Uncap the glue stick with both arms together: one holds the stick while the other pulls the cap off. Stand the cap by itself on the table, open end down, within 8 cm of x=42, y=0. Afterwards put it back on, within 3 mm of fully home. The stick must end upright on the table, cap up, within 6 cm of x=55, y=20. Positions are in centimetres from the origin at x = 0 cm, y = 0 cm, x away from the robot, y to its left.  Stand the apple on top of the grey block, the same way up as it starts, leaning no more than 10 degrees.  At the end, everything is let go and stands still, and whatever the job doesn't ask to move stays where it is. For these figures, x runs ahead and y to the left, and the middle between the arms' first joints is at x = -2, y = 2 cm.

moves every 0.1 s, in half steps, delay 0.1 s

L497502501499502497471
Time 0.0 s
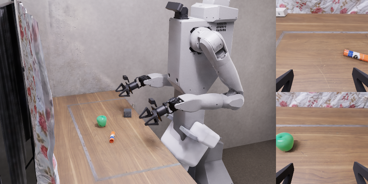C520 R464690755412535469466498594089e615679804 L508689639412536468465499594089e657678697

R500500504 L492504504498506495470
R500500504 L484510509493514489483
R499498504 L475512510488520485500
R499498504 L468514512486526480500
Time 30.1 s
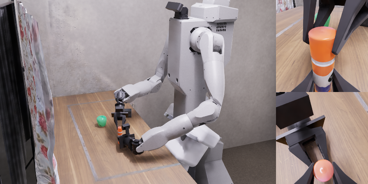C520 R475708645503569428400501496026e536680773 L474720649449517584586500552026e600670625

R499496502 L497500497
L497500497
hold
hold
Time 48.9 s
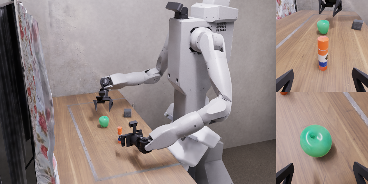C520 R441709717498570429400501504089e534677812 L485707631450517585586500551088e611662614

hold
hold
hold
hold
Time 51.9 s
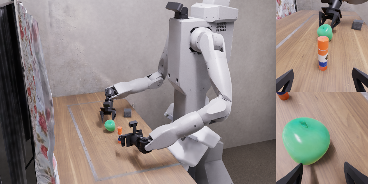C520 R450722696497570429400500505059e540682799 L485707631450517585586500551088e611662614

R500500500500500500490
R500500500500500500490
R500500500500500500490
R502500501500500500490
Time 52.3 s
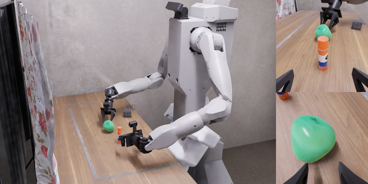C520 R450722696497570429400500505041e540682799 L485707631450517585586500551088e611662614

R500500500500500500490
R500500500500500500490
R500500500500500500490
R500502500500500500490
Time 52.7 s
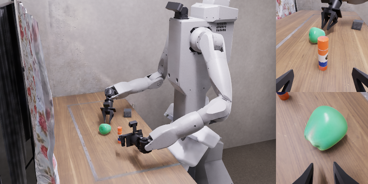C520 R450722696497570429400500505028e540682799 L485707631450517585586500551088e611662614

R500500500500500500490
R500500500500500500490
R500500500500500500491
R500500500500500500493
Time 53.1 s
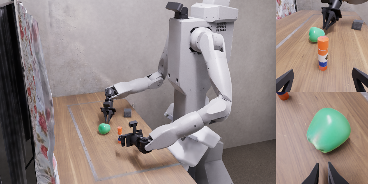C520 R450722696497570429400500505012e540682799 L485707631450517585586500551088e611662614

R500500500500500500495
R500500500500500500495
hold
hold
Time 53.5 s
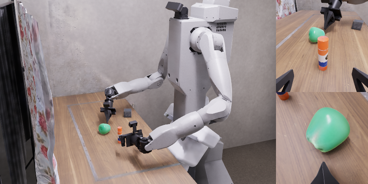C520 R450722696497570429400500505000e540682799 L485707631450517585586500551088e611662614

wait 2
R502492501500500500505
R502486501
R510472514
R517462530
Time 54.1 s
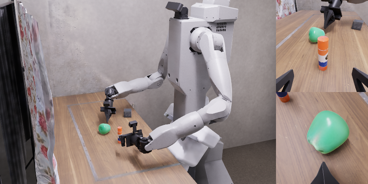C520 R451719696496570429400500505000e540682800 L485707631450517585586500551088e611662614

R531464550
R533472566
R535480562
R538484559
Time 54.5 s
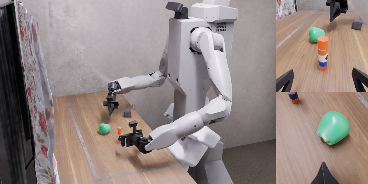C520 R456712704496570429400499505000e544682808 L485707631450517585586500551088e611662614

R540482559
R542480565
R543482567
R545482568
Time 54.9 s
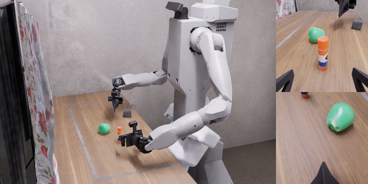C520 R463707715496570428400499505000e551680819 L485707631450517585586500551088e611662614

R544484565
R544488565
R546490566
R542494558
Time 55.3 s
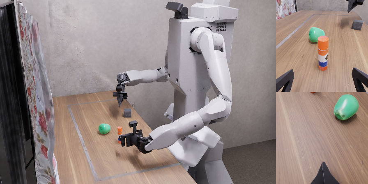C520 R471703728496570429400500506000e560677831 L485707631450517585586500551088e611662614

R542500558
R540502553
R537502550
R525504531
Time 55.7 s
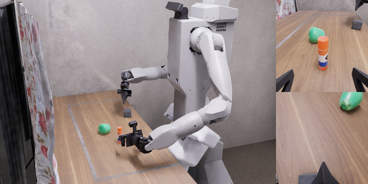C520 R477703737496570429400500506000e567675838 L485707631450517585586500551088e611662614

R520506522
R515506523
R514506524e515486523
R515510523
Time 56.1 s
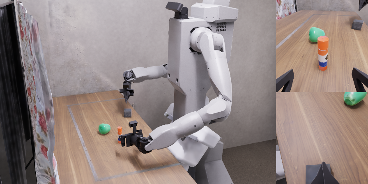C520 R481704742496570429400500505000e572673842 L485707631450517585586500551088e611662614

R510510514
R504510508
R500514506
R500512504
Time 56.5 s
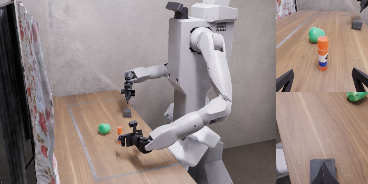C520 R483705744497570429400500505000e574671844 L485707631450517585586500551088e611662614

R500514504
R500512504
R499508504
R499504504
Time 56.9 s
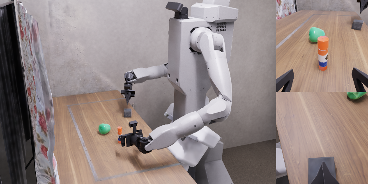C520 R482707745496570429400500505000e574671844 L485707631450517585586500551088e611662614

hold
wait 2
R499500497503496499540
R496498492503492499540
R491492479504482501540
